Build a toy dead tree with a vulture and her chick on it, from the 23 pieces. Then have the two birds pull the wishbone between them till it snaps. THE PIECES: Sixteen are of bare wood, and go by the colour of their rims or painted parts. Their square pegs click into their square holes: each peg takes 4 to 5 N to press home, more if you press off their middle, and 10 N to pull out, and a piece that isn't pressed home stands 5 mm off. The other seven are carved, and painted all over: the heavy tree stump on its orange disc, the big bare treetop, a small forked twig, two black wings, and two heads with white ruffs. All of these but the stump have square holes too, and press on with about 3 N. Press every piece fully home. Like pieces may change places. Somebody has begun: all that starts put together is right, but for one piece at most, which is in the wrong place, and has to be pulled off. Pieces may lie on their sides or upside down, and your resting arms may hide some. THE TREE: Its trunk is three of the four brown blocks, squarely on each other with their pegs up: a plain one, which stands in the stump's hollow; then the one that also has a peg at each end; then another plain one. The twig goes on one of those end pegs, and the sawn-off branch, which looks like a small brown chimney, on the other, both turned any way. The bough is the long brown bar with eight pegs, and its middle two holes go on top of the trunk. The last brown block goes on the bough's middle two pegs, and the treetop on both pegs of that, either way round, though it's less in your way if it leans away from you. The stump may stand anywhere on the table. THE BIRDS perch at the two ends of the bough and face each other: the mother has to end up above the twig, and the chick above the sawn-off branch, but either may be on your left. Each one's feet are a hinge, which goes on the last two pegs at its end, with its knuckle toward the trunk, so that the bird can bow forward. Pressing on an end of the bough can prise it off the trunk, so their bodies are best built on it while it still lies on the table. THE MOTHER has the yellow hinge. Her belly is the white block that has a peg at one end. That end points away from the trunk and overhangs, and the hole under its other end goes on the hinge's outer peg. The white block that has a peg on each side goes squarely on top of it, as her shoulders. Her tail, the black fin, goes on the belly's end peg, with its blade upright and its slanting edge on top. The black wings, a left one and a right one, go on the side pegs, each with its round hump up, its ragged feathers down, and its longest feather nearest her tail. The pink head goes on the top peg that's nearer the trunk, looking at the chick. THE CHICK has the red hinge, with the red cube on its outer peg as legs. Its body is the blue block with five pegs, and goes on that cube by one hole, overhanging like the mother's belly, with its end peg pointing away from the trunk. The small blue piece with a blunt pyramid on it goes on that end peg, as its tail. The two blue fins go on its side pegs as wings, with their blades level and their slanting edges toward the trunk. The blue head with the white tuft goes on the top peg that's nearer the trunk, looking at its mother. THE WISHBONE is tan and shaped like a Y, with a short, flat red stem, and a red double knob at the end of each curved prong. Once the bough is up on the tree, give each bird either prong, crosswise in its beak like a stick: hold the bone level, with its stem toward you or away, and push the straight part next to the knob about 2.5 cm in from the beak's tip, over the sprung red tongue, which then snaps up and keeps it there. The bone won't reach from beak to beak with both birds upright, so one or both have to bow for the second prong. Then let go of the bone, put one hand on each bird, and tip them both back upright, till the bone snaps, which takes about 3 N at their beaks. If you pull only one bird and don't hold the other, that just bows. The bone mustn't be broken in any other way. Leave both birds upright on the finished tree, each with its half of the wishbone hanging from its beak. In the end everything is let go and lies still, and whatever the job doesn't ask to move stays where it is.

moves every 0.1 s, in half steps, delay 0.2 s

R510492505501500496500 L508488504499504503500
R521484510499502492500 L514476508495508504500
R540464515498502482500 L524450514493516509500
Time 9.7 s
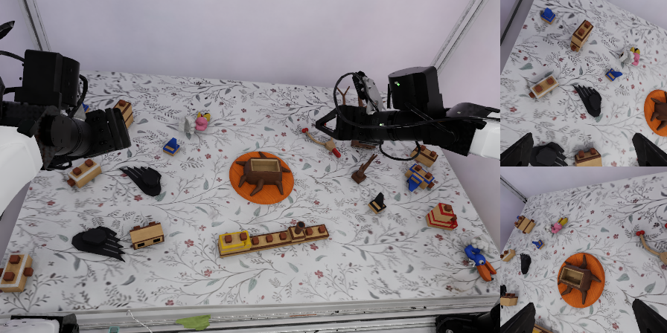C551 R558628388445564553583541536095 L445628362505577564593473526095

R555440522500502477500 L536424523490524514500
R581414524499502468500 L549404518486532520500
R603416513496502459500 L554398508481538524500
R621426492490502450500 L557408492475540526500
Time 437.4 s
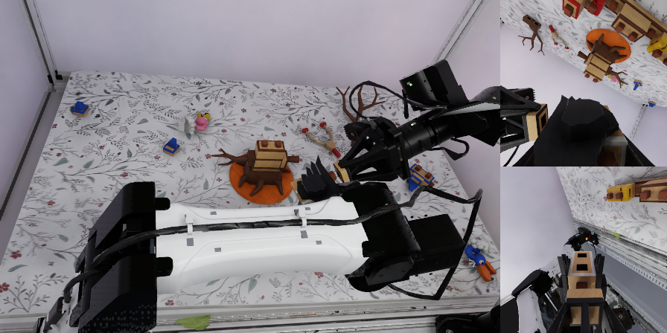C551 R551611343417547470554581478030 L541617332498554584416545469064

hold
hold
hold
hold
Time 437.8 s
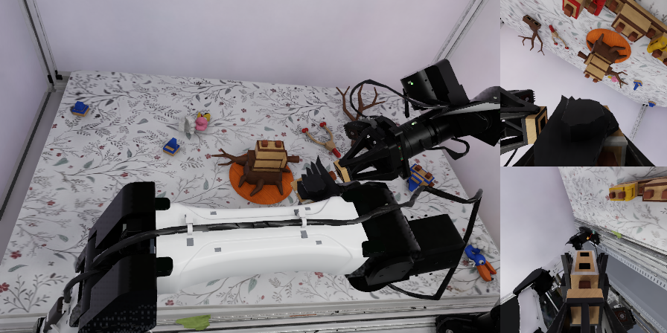C551 R551611342417546470553582478030 L541617332498554584416545469064

R500504500
R498506501
R496506501
R496508499
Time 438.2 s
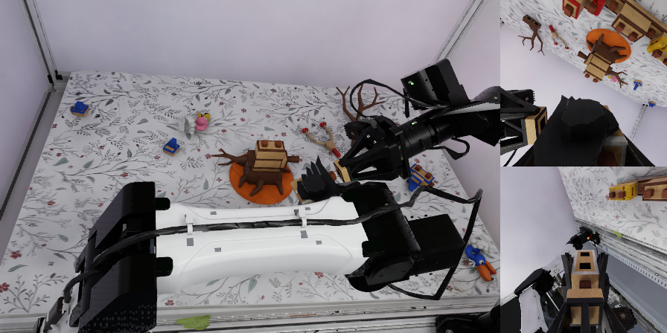C551 R551611343416546470553582477030 L541617332498554584416545469064

R496508499
R495510498
R495510498
R495512498
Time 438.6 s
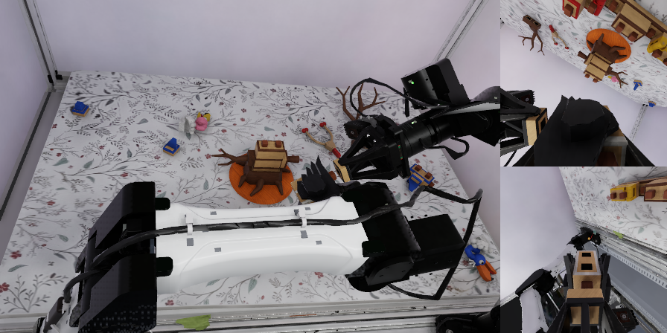C551 R551610343416545470553582477030 L541617332498554584416545469064

R496512495
R496514495
R496514495
R496514495
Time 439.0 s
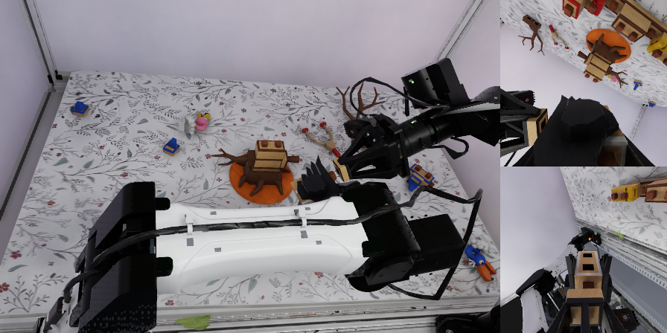C551 R550610343416545470552582477030 L541617332498554584416545469064

R497514497
R497514499
R498514501
R498514501
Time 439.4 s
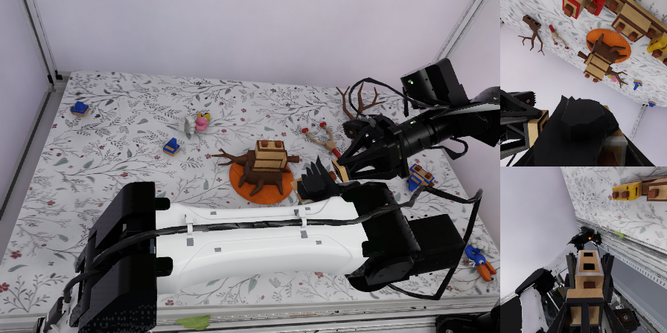C551 R550610342416545470552582478030 L541617332498554584416545469064

R498512501
R499510503
R497508503
R498508505
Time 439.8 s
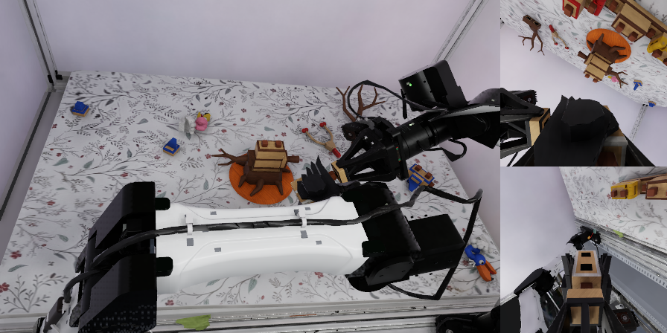C551 R550611342416545469553582477030 L541617332498554584416545469064

R495508504
R494508502
R496506499
R497504499
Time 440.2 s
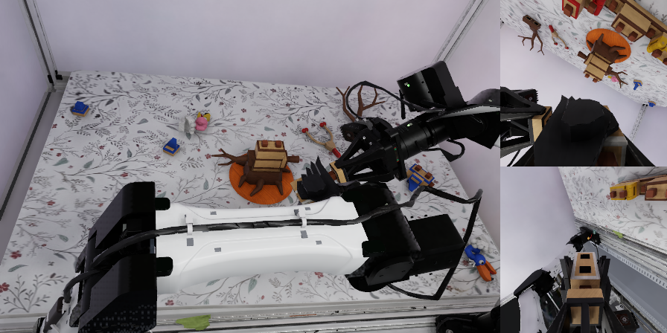C551 R549612342416546469553582477030 L541617332498554584416545469064

hold
hold
hold
R492508495 L508494497503500497490
